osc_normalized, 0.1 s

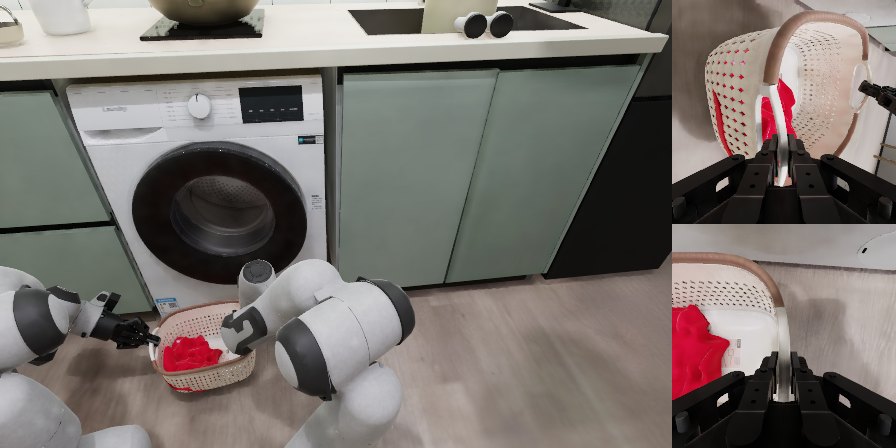R 416 -46 206, 31 15 -94, 12 -99 -12, 11. L 382 243 207, -4 -78 -62, 7 -62 78, 8. Camera -336 -197 1157, 78 -10 -62, -13 -99 0

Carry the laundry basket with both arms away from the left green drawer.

[-0.009, -0.005, 0.030, 0.000, 0.000, 0.000, 1.00, -0.010, -0.005, 0.028, 0.000, 0.000, 0.000, 0.99]
